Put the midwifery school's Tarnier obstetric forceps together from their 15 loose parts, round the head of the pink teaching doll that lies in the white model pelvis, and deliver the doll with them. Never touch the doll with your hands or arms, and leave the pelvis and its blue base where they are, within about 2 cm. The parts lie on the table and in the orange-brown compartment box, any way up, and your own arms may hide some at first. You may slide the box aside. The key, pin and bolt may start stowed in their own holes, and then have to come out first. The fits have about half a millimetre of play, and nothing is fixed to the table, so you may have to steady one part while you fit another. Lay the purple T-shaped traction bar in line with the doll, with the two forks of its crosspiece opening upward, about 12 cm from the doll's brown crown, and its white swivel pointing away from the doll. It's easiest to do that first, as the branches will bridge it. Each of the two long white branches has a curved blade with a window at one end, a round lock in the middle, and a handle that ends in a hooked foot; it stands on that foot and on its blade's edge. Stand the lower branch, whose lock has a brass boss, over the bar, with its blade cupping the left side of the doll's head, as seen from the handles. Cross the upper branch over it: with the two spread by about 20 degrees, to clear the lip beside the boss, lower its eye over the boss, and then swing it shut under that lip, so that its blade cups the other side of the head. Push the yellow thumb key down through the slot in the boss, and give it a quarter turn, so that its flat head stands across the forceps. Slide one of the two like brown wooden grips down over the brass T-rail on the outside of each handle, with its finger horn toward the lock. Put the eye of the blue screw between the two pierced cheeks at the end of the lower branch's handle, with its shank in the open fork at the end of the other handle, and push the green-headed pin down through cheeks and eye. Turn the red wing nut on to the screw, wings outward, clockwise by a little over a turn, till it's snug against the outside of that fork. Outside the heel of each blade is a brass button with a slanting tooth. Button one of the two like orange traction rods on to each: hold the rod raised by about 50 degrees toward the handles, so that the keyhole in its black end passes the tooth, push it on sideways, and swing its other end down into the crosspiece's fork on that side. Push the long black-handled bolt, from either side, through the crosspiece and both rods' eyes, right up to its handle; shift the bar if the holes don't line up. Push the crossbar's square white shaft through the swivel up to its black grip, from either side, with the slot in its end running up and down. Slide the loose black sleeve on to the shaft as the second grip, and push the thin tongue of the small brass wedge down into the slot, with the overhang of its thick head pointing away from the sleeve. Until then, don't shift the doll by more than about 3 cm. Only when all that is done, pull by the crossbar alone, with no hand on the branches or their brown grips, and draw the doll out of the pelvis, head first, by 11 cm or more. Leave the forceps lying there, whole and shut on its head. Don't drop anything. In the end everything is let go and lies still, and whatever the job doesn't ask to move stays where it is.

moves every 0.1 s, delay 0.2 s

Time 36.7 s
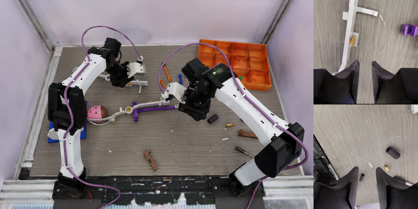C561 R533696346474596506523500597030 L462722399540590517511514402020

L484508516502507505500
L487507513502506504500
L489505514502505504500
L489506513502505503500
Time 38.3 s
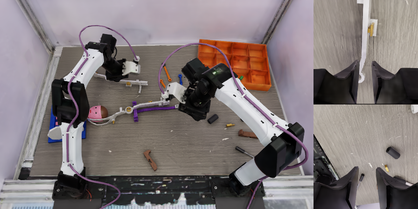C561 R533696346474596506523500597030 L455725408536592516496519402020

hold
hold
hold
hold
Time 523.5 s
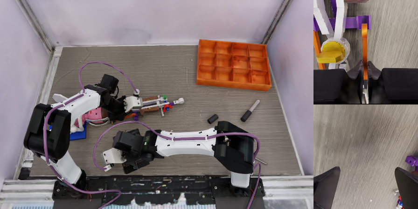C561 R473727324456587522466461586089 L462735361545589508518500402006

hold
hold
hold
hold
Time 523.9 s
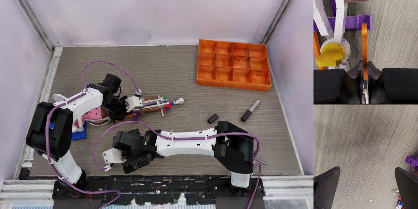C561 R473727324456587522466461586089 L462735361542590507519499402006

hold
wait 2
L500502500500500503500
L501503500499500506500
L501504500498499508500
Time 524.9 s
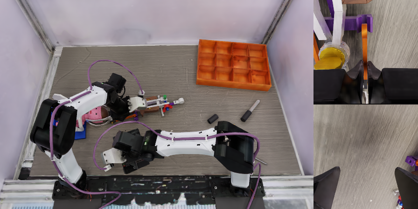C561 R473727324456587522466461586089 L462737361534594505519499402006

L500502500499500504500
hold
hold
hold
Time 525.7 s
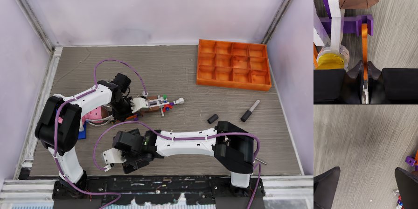C561 R473727324456587522466461586077 L462738362527596504519499402008

R500500500500500500473 L501500499500500499495
R500499500500500500478 L502500499
R500500500500500500490 L502500499
L502500499
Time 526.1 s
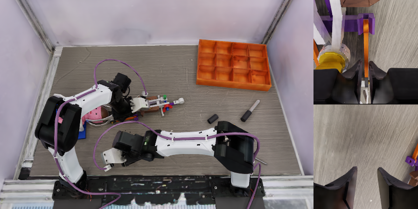C561 R473727324456587522466461586029 L462738362526596504519499402011

L502500499
L502500499
R505499505501501499500 L502500499
R510500511501502498500 L502500498
R521500520501505497500 L501499498
R532500529500508495500 L500497498
R539500533500509494500 L499496498
R546501534500510493500 L498491498
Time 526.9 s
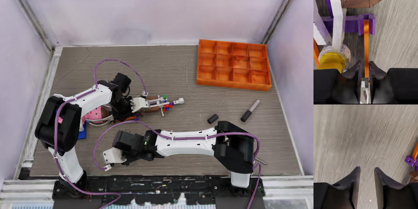C561 R474727325456587522467461586024 L462738362527596504519499402011

R548501530500510492500 L496486497
R551503528500509491500 L495482497
R541503520500507492500 L496481498
R543503519499507492500 L496472501501500498500
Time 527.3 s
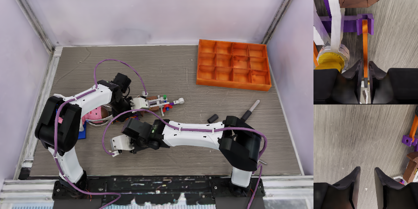C561 R485727337462589527475462589024 L462737361527596503519498402011

R546503518499508492500 L495465502
R553503521499510491500 L494458502501499497500
R545503517499508492500 L493466500
R545503514499508492500 L502469503501497494500
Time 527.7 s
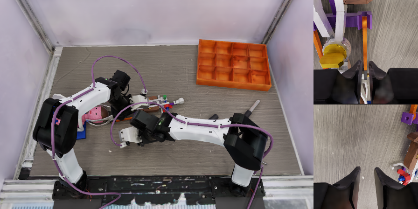C561 R495727343469590529480464591024 L462730362528596505519499402011

R548504512498508492500 L512472507500495491500
R556505514497509490500 L522469514501493488500
R548504511498508492500 L518475512501494490500
R547503508497508492500 L521478511499494489500
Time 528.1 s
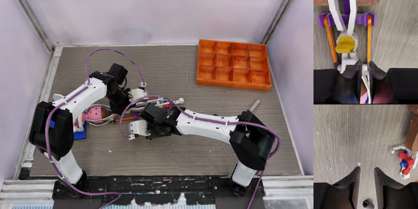C561 R505727348475592531486465593024 L465722366535593509522501402011

R549505504497508491500 L524480510498494488500
R557505506496509490500 L531476514498493485500
R549505504497508492500 L525482511498494488500
R550505501496508491500 L526481510498495487500
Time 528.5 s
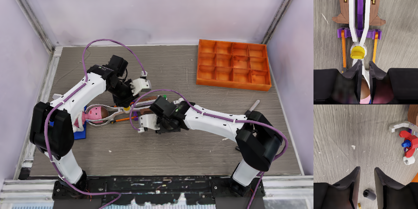C561 R516727352481593531492467594024 L471714370544589513527500404011

R550505498496508491500 L529479511498495486500
R558505498495510490500 L536473515499495484500
R549505497495509492500 L530477513499496487500
R550504494495508491500 L531475512499497486500
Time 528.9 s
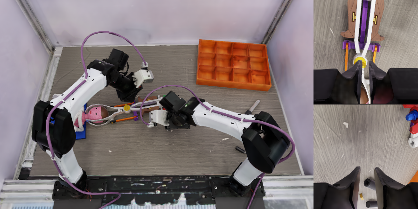C561 R525727354487594531498469595024 L477710373552584514532496405011

R550505491494508491500 L531474510498497485500
R558506488493510491500 L535469512498497483500
R549506489494509492500 L529474510499498486500
R548505486493508492500 L530472509499499485500
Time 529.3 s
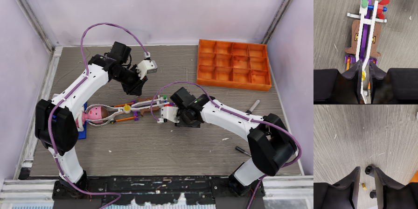C561 R539727355494595529506471596024 L486701377563576516535491407011

R548506482492508492500 L530470507498499485500
R556507479491510491500 L534464509497500483500
R547506481492509492500 L528471507498500486500
R544506478492508492500 L528469505498501485500
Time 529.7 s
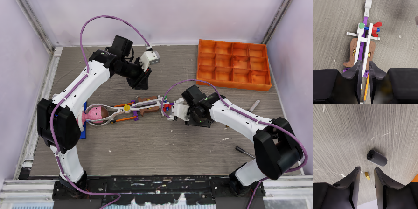C561 R549727355499596527513473596024 L492694379570569517535486407011

R545506474491508492500 L528468502497501485500
R553507469489511492500 L532461503497502483500
R544506473491509493500 L527467504498502486500
R541505471490508493500 L526466501498503485500
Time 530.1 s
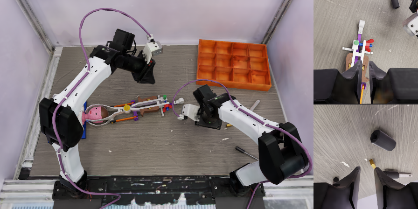C561 R562728351506597522522477595024 L500684381579559515533479408011

R541507466489508493500 L525465499496503485500
R547507461487511493500 L528460498496504483500
R539506465489509494500 L523466499498504487500
R535506463488509495500 L523464496498505486500
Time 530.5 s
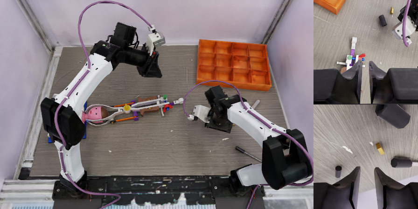C561 R572728346511598517531480593024 L507675381586549513529472408011

R534507458488509495500 L522463494496506486500
R537507454486511495500 L523460493496507485500
R532506458487509496500 L519466494497506488500
R525505461488507497500 L513478495498504492500
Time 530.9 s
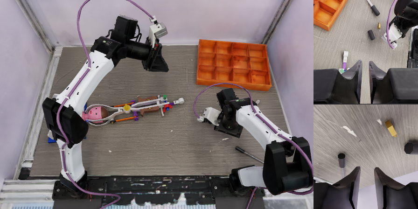C561 R581729339515598511540484590024 L512664380592538508522467408011

R520506462488506497500 L508489497499503495500
R518506462488506497500 L506495499499502497500
R516505464488505498500 L505496501
R514505467489505498500 L505497502
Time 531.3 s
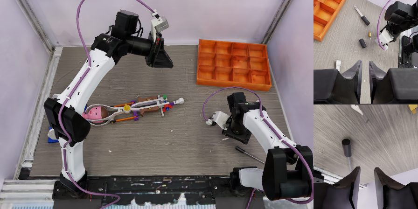C561 R587729333516598506547487588024 L514659379594533505518463409011

R512504469490504498500 L504497502
R510504471490503498500 L504497501
R510504472490503498500 L503497500
R510504472490504498500 L502497500
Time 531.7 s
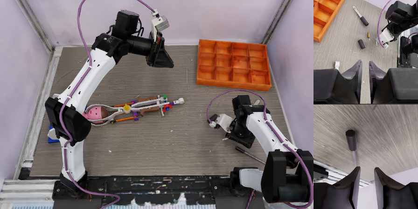C561 R589730330517599503550489586024 L515659379594533504517463409011

R510505471490504498500 L501498501
R508504473490503498500
R506504476491502499500
R505503479491501499500 L499502501
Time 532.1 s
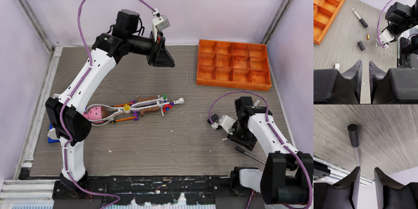C561 R591730327517598500552490585024 L516658379595531504515464408011

R505504480492501499500
R504504480492501499500
R504504480492501499500
R503503482493501499500
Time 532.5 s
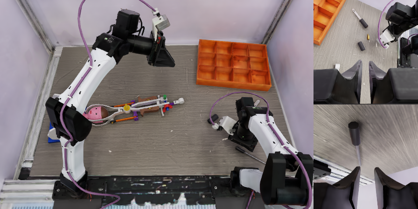C561 R592730327517598499552491585024 L516658379595531504515464408011

R502501488495500499500
R501500494
R501499498
hold
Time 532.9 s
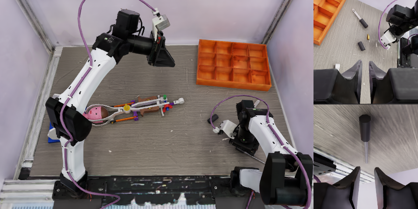C561 R592731322518598493553496585024 L516658379595531504515464408011

hold
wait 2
R503508501499500501500
R505515500497500502500
R505518500497499502500
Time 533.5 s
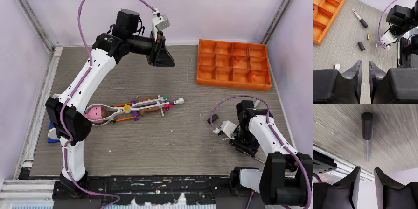C561 R593731322519598492553497585024 L516658379595531504515464408011

R503519502
R502516505
R501515507
R501514506
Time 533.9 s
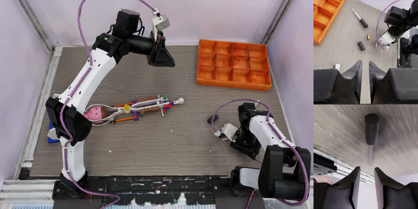C561 R594736320518598488553501585024 L516658379595531504515464408011

R501511506
R501511505
R501511505
R500511505
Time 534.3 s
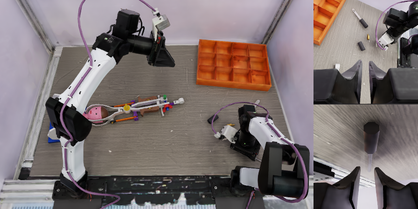C561 R595738320518598489552500585024 L516658379595531504515464408011

R500509504
R500506505
R500504505
R499503504
